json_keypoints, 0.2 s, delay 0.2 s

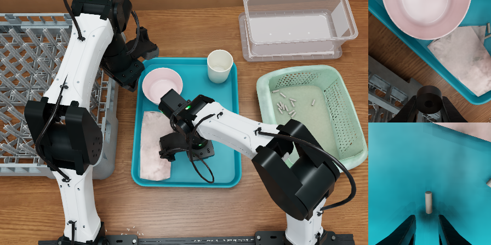R 257 -12 26, 1 -4 -100, 97 23 0, 20. L 392 158 158, -13 -11 -99, -70 -70 17, 21. Camera 9 19 868, 36 1 -93, -2 -100 -1
{"right": {"points": [256.6, -7.2, 145.7, 237.9, -16.2, 25.8, 276.8, -7.0, 25.7]}, "left": {"points": [407.2, 170.3, 276.1, 377.6, 143.3, 161.2, 406.1, 171.9, 154.4]}}

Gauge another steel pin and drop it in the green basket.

{"right": {"points": [258.5, -5.0, 135.0, 237.6, -11.4, 15.2, 277.3, -1.8, 14.8]}, "left": {"points": [407.2, 170.5, 276.2, 384.9, 150.8, 159.5, 398.8, 164.7, 156.2]}}
